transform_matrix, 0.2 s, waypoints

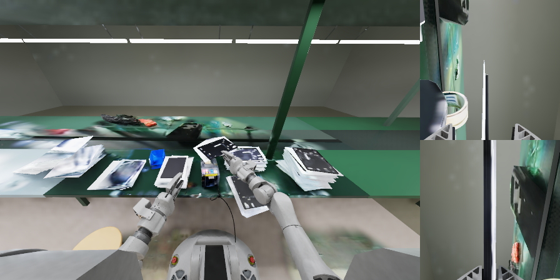R 515 -66 206, 87 48 0, 1 0 -100, 9. L 301 170 204, 96 -29 0, 0 -1 100, 44. Base. Camera -119 25 672, 87 0 -50, 0 -100 0
right matrix: 0.484 0.006 0.875 0.515 -0.875 -0.005 0.484 -0.066 0.007 -1.000 0.003 0.206; gripper: 0.009
left matrix: 0.291 0.000 0.957 0.301 0.957 -0.005 -0.291 0.170 0.005 1.000 -0.001 0.204; gripper: 0.044
base: 0.000 0.000 0.000

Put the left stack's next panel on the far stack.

right matrix: 0.455 0.002 0.891 0.519 -0.891 -0.005 0.455 -0.078 0.005 -1.000 0.000 0.205; gripper: 0.000
left matrix: 0.291 0.000 0.957 0.300 0.957 -0.006 -0.291 0.171 0.006 1.000 -0.001 0.204
